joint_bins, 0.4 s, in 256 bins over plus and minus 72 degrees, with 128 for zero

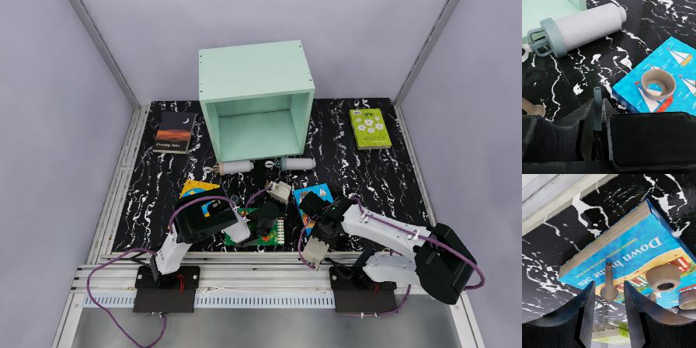R joints 46 68 34 -55 4 -104, 153 -211 47, 7 -2 -100, 51 86 2, 28. L joints -65 122 42 67 -35 -6, 285 -76 41, 86 -49 -17, -50 -87 -1, 9. Camera -170 -14 957, 51 3 -86, 1 -100 -2

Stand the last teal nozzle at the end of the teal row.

129 132 126 132 128 129 87 128 128 128 128 128 128 4
